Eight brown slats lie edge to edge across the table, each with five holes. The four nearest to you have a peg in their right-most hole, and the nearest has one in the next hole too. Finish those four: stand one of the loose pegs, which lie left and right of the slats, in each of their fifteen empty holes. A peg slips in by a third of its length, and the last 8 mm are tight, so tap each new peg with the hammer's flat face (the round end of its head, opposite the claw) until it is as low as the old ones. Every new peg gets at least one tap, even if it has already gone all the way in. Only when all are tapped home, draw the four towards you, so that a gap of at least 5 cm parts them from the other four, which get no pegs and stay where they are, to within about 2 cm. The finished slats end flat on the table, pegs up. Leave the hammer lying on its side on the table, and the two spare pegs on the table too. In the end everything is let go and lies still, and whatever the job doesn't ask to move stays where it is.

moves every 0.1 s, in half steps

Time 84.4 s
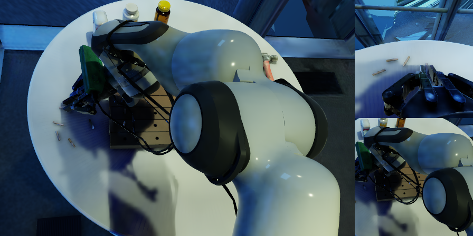C559 R465712370430569482476501597018e543588299

R499510506503502495500
R501508504
R504504502
R506502501
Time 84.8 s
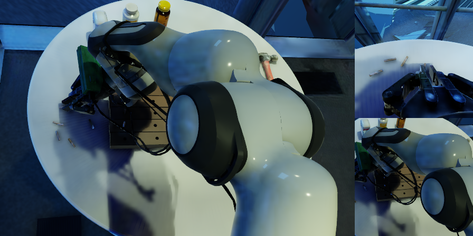C559 R464713371431570483476500597018e542588299

R506502501
R506502501
R506502501
R506502501
R506502501
R506502501
R506502501
R506502498499500498482
R506502498499500498482
R504502499500500500484
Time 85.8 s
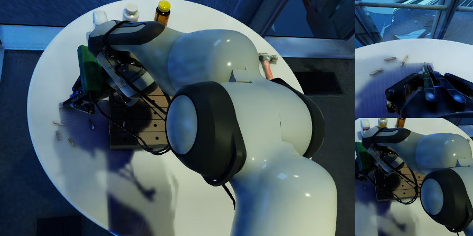C559 R465713371431570483477500597005e542588299

R502502499500500500494
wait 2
R500478497
R500456497
R503424495502500493496
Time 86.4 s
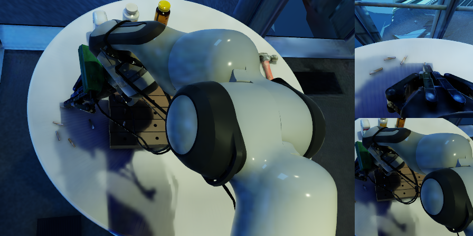C559 R466712372431571484477500597004e542587298

R504394492502498486496
R511388479506496472496
R521392465507494461496
R536418452508494453496
